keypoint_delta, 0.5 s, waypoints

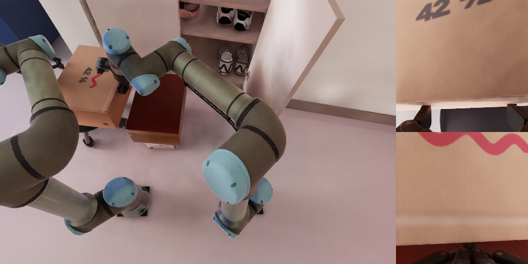R -287 692 590, -22 94 27, 12 -25 96, 0. L -552 703 624, 47 84 25, -12 35 -93, 88. Camera 1041, 2 88 48, 100 -2 0

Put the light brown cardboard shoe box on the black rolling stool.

R420530500501498502502498502 L426530512499499495505500495
